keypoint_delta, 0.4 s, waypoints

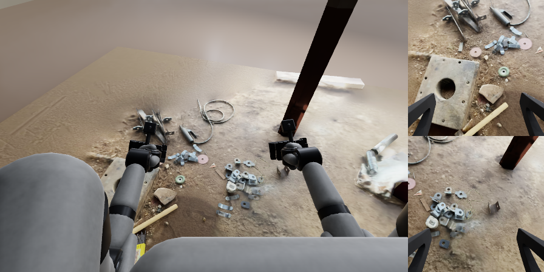R 326 610 535, 11 65 75, 98 -19 2, 89. L -212 620 526, -12 67 73, 98 20 -2, 89. Base. Camera 1165, 1 72 70, 100 -1 0

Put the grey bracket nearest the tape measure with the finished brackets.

R500500500504499500496501500 L500500500500500500500500500 B520500498
